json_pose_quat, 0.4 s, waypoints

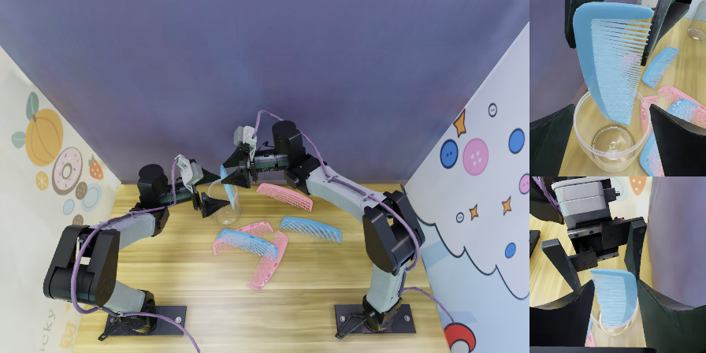R 330 95 243, -1 99 -15, 100 1 1, 48. L 324 113 163, 34 -94 -9, -94 -34 1, 85. Camera -143 2 951, 55 -1 -84, -1 -100 1
{"right": {"position": [0.330, 0.095, 0.243], "rotation": [0.461, -0.532, -0.540, -0.461], "gripper": 0.048}, "left": {"position": [0.324, 0.113, 0.163], "rotation": [0.391, 0.607, -0.420, 0.550], "gripper": 0.085}}

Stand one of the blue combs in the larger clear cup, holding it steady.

{"right": {"position": [0.325, 0.099, 0.209], "rotation": [0.454, -0.544, -0.542, -0.452], "gripper": 0.034}, "left": {"rotation": [0.391, 0.608, -0.419, 0.550], "gripper": 0.073}}
